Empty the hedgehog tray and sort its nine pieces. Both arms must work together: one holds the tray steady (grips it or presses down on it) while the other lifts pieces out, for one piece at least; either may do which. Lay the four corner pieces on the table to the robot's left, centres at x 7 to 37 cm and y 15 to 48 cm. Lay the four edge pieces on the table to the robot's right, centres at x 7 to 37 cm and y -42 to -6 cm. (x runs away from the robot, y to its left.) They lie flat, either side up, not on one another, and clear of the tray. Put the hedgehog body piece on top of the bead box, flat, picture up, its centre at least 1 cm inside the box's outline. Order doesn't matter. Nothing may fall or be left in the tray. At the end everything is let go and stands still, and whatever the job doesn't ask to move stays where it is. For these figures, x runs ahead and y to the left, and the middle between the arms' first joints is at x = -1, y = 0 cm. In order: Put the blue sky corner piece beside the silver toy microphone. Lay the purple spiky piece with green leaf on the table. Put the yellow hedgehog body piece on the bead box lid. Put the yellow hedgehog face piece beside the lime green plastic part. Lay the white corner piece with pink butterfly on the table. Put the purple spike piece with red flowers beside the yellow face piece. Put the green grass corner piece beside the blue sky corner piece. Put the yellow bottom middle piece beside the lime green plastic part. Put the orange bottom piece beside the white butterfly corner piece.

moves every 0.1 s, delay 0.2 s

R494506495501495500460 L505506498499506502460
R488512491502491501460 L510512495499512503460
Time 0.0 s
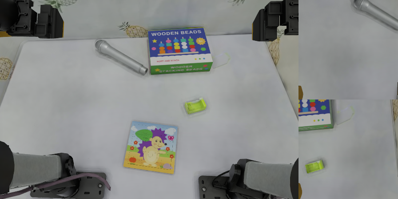C559 R570579339503588547600498497094 L437581345504588547600499494094

R480517484504486501460 L515518492499517504481
R473517481507483501460 L519518490501520505500
R468518480507482502460 L522518489501521505500
R466519480506481502477 L523519489501521505500
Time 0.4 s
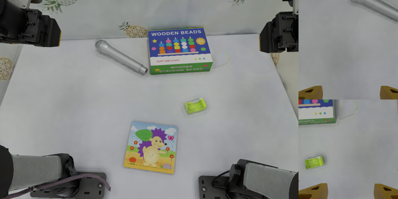C559 R568585336500589547600498503033 L439587343506590543599501484054

R466521481506481502495 L522520489501521505500
R467522481506481502500 L521520489501521505500
R467521481506481503500 L521520489501521505500
R467521481505481503500 L521520489501521505500
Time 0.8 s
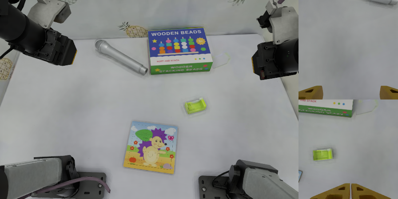C559 R559593329492586551598498519000 L446595340510591539593505463054

R467521481505481503500 L520521489500520505500
R467522481505481503500 L519521489501520505500
R468522480505482503500 L519521490501520506500
R468522480505482503500 L519521489501520506500
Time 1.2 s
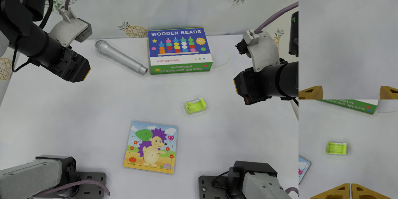C559 R550601322482584552594498535000 L453603336515593535583508444054

R469522480505483503500 L518521490501519506500
R469521480505483503500 L518521490501519506500
R470522479504485503500 L518521490501519506500
R472523479503486503500 L518521490500519505500
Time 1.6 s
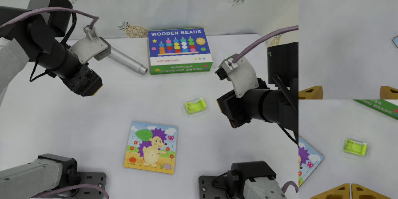C559 R542608316472580553586497550000 L459610333517594530570510430054

R475523480503488502500 L517521490500519505500
R477524481504489502500 L518522490500520505500
R478524482504490501500 L518523490500520506500
R479523482504492501500 L519524490499520506500
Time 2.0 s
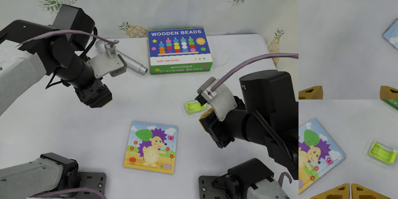C559 R530617307458577548572496569000 L467619329518595525551513415054

R479523484503493501500 L518525491499519506500
R480523485504494502500 L518525491499519506500
R481523486504494502500 L518525490499519506500
R480523485504494502500 L518525490499519506500
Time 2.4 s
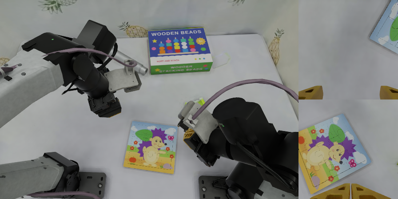C559 R521626299448574542558494582000 L473627326518596520532514406054

R479522486504494501500 L518525490499519506500
R480522486504493501500 L518524490499519506500
R489516493503498500500 L511516493499513504500
R491515494503498499500 L510514494500512503500
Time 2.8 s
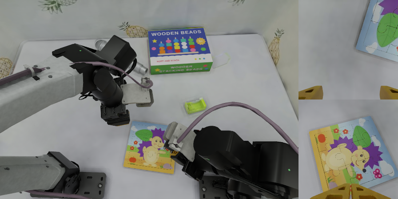C559 R512633292440571536545493589000 L480635323516598515511513401054

R488512493503497501500 L510513495500511503500
R488514492503495500500 L511514493499512503500
R492512494503497499500 L508512494499509503500
R493509495503497500500 L507509496500508502500
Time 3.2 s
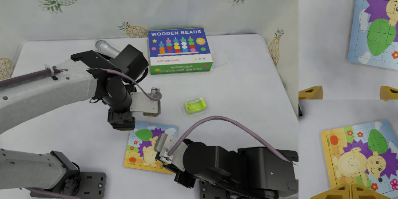C559 R507638288437570534539491592000 L484640321515598512498512401054

R494507495502497500500 L506508497500508502500
R495507496502497500500 L505508497500507502500
R495506496502497500500 L505507497500507502500
R495506496502496500500 L505507497500507502500
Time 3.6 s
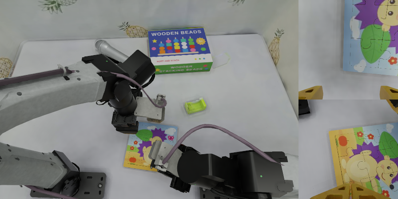C559 R505640286435569532535489593000 L486642320514599510490511401054

R494506495502496500500 L505507497500507502500
R495506495503496499500 L504506498500506502500
R497505496502497499500 L503504499500504501500
R499503499502498499500 L502502500501503501500
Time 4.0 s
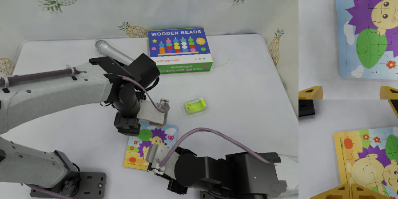C559 R503642285434569530532489594000 L488644319512599508484510402054

hold
hold
hold
hold
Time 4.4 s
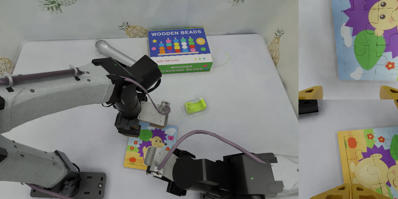C559 R502643284434569530530488595000 L488645318512599508481510402054

hold
hold
hold
hold
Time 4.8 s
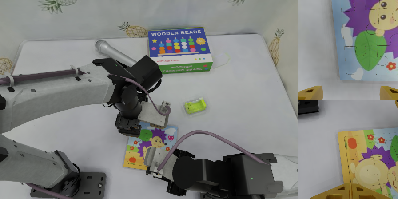C559 R502643284434569530530488595000 L489645318511599508480510403054

hold
R504510500500500495500
R507520500500500490500
R510527500500500486500
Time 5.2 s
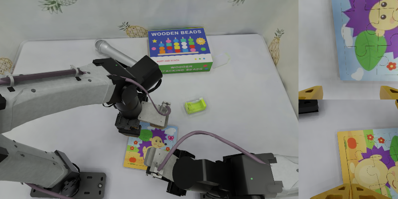C559 R502643284434569530529487595000 L489645318511599508480511403054

R510528500500500486500
R508519500500500490500 L499509499497500503500
R506512500500500493500 L499517499494501506500
R504506500500500496500 L499523498492501508500
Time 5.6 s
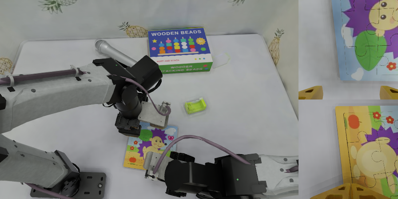C559 R505652284446578530527483595000 L489645318511599508480510403054

R502504500 L501521499493501507500
L504510503497501503500
R502502500500500498500 L506502504499501500500
R502503500 L506498505500501499500
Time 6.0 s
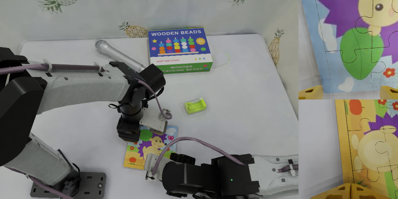C559 R506655284450581530526481595000 L486654316500600498479498402054

R504504498499500497500 L505499505500500500500
R506507497498500496500 L505501504499500500500
R509510495497499494500 L504500503
R511512494496499493500 L504499503500500500500
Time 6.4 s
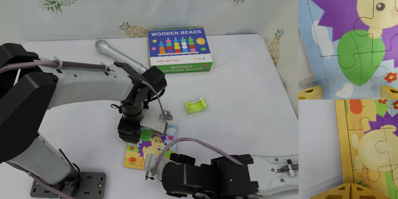C559 R506655284450581530526481595000 L486655316498600496478496402054

R512513493496499493500 L504500503
R513515492495498492500 L503501502499500500500
R515517491494498492500 L502502500
R517519491494498491500 L501503499498500501500
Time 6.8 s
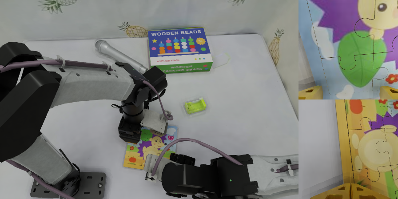C559 R506655284450581531526480595000 L486656316498600496478495403054

R519521490493498490500 L501503498
R519521490493498490500 L501503498
R518520490493498490500 L501503498
R518520490493498490500 L501503498
R518520490493498491500 L501503498
R518519490493498491500 L501503498
R518520490493498491500 L501503498
R517519490493498491500 L501503498
R518519490493498491500 L501503498
R518519490493498491500 L500503496497499500500
R518519490493498491500 L500503494496500500500
R517519490493498491500 L500502492496500501500
R517519490493498491500 L499501491495500501500
R518519490493498491500 L499501489495500500500
R518519490493498491500 L500501488494499500500
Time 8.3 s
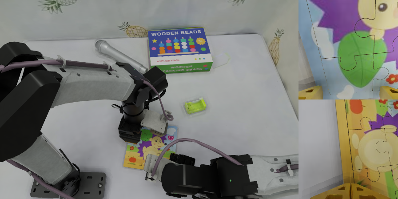C559 R506655284450581531526480595000 L486656316497600496478496403054

R517519490493498491500 L499500486494499500500
R517519490493498491500 L499500484493499500500
R518519490493498491500 L499500482493499500500
R517519490493498491500 L498500481492499500500
R517519490493498491500 L498500480492499499500
R517519490493498491500 L497500480492499499500
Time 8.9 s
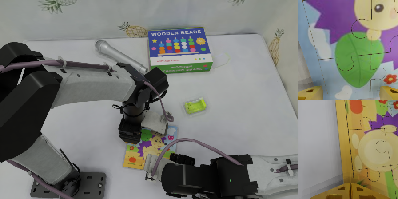C559 R506655284450581531526480595000 L486656315496600496477495403054

R518519490493498491500 L497500481492499499500
R518519490493498491500 L497500483492498499500
R518519490493498491500 L497500485493498499500
R517519490493498491500 L498500488495498499500
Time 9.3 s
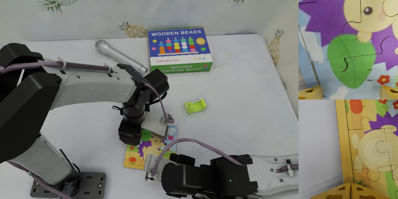C559 R506655284450581531526480595000 L486656314496600494477493403054

R518519490493498491500 L498501488495498499500
R517519490493498491500 L498501488495498499500
R518519491493498491500 L500500500500500500500
R518519491494498491500
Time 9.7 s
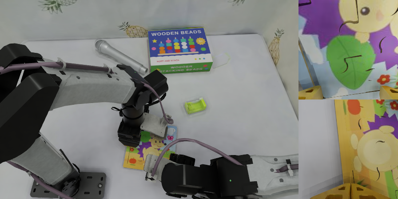C559 R506655284450581530525480595000 L486656313496600493477492403054

R518519490494498491500
R518520491494498491500
R518519491494498491500
R518520491494498491500
R518519491494498491500
R518520491494498490500
R518519491494498491500
R518519491494498491500
R518519491494498491500
R518519491494498491500
R518519491494498491500 L499502499501500499495
R518519491494498491500 L497506499503499499495
R518519491494498491500 L496508498503499499493
R518519491494498491500 L495506495505499499495
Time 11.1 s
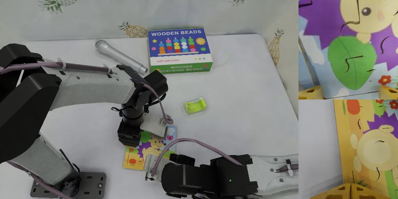C559 R506655284450581530525480595000 L486656313496600493478492403052

R518519491494498491500 L494505494506499499500
R518519491494498491500 L494504493508499499500
R518519491494498491500 L494504492508499500500
R518519491494498491500 L494504492508499500500
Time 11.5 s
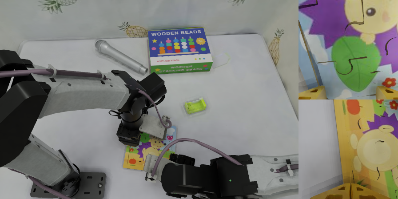C559 R506655284450581530525480595000 L486656314500600501477502403046

R518519491494498491500 L494504491508499499500
R518519491494498491500 L494505491505499500500
R518519491494498491500 L494506492
R518519491494498491500 L494507492498499502495
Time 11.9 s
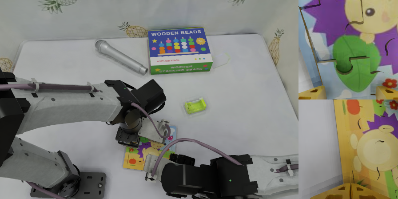C559 R506655284450581530525480595000 L486656313503599514477514404046

R518519491494498491500 L494507492497499501495
R518519491494498491500 L494507492497499501492
R518519491494498491500 L495507491497499501492
R518519491494498491500 L495507490496499501492
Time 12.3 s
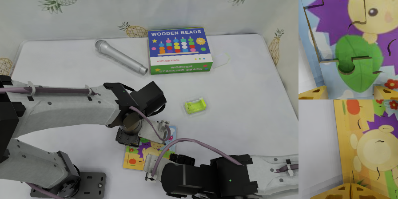C559 R506655284450581530525480595000 L486656314503599517478517404042

R518519491494498491500 L495507490496500501495
R518519491494498491500 L495507490496500501495
R518519491494498491500 L495507490496500501506
R518519491494498491500 L495507491496500501500
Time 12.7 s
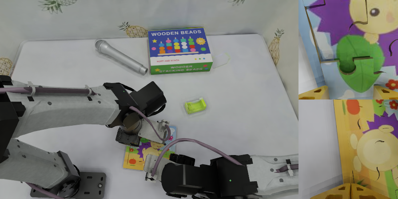C559 R506655284450581530525480595000 L486656314503598517478517404040

R518519491494498491500 L495506491496500501500
R518519491494498491500 L495506491496500501500
R518519491494498491500 L500500500500500500500
R518520491494498491500
R518519491494498491500
R518520491494498491500
R518519491494498491500
R518520491494498490500
R518519491494498491500
R518519491494498491500
R518519491494498491500
R518519491494498491500
R518519491494498491500
R518519491494498491500
R518519491494498491500 L500498500
R518519491494498491500 L500496500501500499500
R518519491494498491500 L501493500501500498500
R518519491494498491500 L501490500502500497500
R518519491494498491500 L504484502504500494500
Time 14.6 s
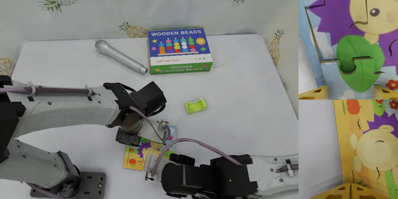C559 R506655284450581530525480595000 L486656314503598517478517404040

R518519491494498491500 L506480504506500492500
R518519491494498491500 L508477506507500491500
R518519491494498491500 L508475509508499491500
R518519491494498491500 L500479516506494494500
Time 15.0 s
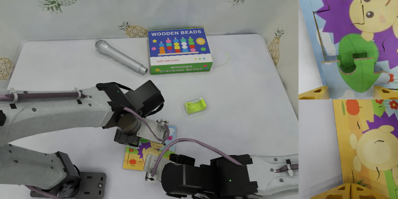C559 R506655284450581530525480595000 L486653313507598518478519404040

R518519491494498491500 L493483521504490497500
R513513493495499494500 L488485529502486498500
R509507495496499498500 L487483537502485497500
R503498497498500502500 L487482541503485497500
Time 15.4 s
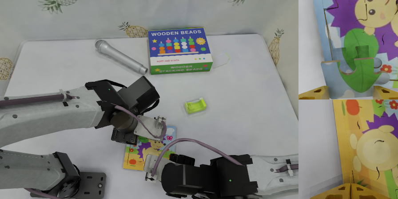C559 R506655284450581530525480595000 L485649314511598519483520404040

R497491499499501506500 L486485540502486498500
R492484500499501510500 L484488539502487499500
R487476501499501514500 L484488540502487499500
R488475501499501514500 L483489540502487500500
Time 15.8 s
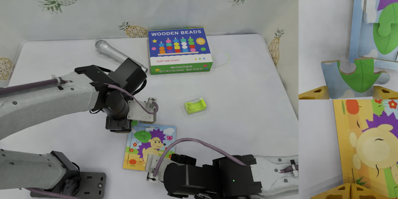C559 R507654284448580530525481595000 L479647322509598517500517402040

R490477501499501513500 L482490540502487500500
R491481508497500502524 L481491540502486500500
R492485515495499491524 L480491541502486500500
R487486522493496484515 L479492541501486501500
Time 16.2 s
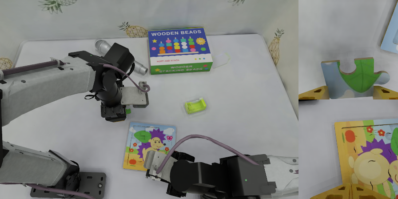C559 R503647284437571531528485595004 L473647331507599515515514402040

R479482524491492486500 L479493541501487501500
R477485525491490486500 L478495540502487501500
R477488525491489486500 L477496540502486501500
R476490527491490487500 L477497540501486501500
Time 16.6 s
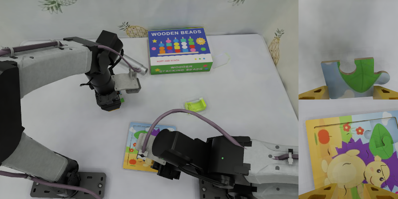C559 R502646294455585528529484594023 L467647340505599511529509405040

R476491529492491488500 L477498539501486501500
R481491520494493494500 L482496531502489502500
R483493518495494495500 L484497527503490502500
R485494517495495495500 L484497527503490502500
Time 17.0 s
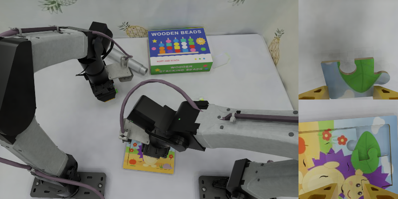C559 R497646304473595518519487597023 L461649348504600508541506409040

R484496519495496494500 L483498528503489502500
R487495516496497496500 L484498526503490502500
R488496514496498497500 L486498523503491502500
R490497512496499498500 L487498521503492502500
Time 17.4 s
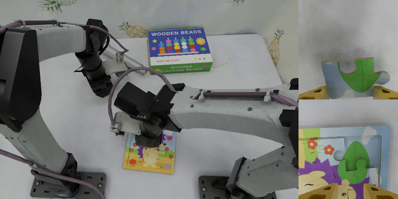C559 R494647309483598513514489599023 L459650353503600506547504412040

R491498511497499498500 L487498520503492502500
R492497511497499497500 L488497520503492502500
R492497511497500497500 L488497520503492502500
R492497513497500497500 L488498520503492502500
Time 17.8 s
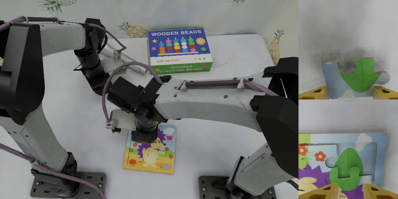C559 R493649311489599509511492599023 L457652355503600505552503414040

R493497511 L488497518503493503500
R494495509 L489496516503494503500
R495494506 L490494515504495503500
R495493506 L490494515504496503500
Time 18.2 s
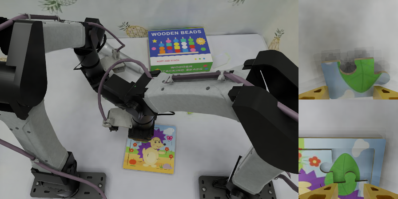C559 R492650313494600507509494599023 L456653356502600504555502417040

R495493506 L490494515504496503500
R495493506 L490494515504497503500
R496495505 L491495512504497503500
R499498502 L493498507502498503500
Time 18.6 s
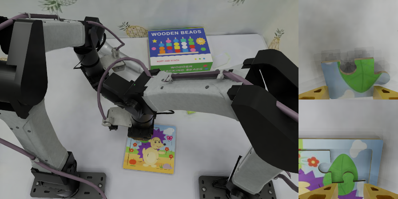C559 R491649314494600507509494599023 L456653358502600505556502417040

L495499503
L497500502
hold
hold
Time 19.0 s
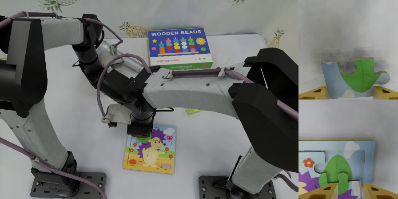C559 R491649315493600507510494599023 L454652360500600506558505419040

hold
hold
R502510495498498496500 L500507497498500500500
R504520492496496492500 L500513495496500500500
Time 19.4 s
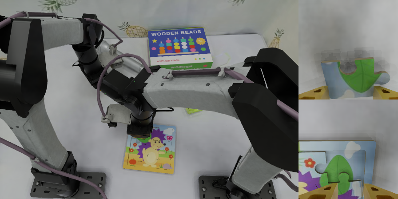C559 R491649315493600507510494599023 L454652360500600507558506419040

R506523491495496492500 L500516494494500500500
R506520493496497493500 L500515494495500500500
R503512494498498496500 L500510496497500500500
R503510495498499496500 L500507497498500500500
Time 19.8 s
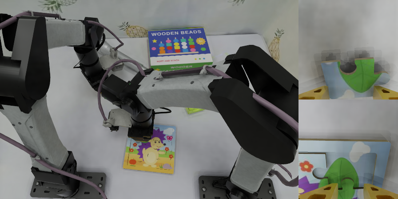C559 R492654313500600502508498600023 L453655359499600502558502419040

R502506496 L500504498
R501505496 L500503498
R501504496 L501502499
R501504496
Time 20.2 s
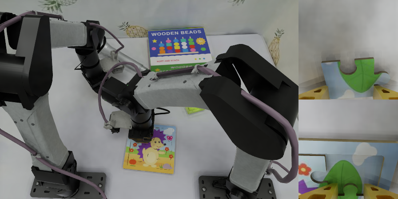C559 R493656313503600500508500600023 L453657358499600500558501419040

R501504496
R501505496
R501504496
R501504496
R501504496500499499483 L500501499500501500514
R501504496500499499483 L500501499500500500514
R502504497500499499494 L500501499500500500508
R502505497
